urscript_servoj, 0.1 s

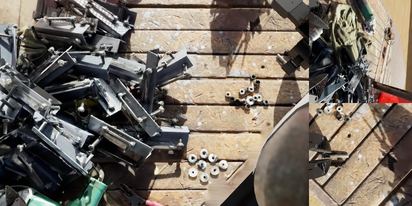R joints -11 -65 73 -116 -104 16 -53, 126 -244 18, 0 0 -100, -7 -100 0, 13. L joints 15 10 42 -110 -13 29 -68, 375 445 199, 74 -32 -59, -39 -92 2, 92. Camera 152 207 1018, 14 -14 -98, -70 -71 0
servoj([-0.1875, -1.1288, 1.2656, -2.0303, -1.8170, 0.2722, -0.9247]) # right
rq_move(220) # right
servoj([0.2672, 0.1677, 0.7246, -1.9123, -0.2350, 0.5013, -1.1907]) # left
rq_move(0) # left

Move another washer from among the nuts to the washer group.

servoj([-0.1861, -1.1301, 1.2664, -2.0327, -1.8172, 0.2701, -0.9264]) # right
rq_move(221) # right
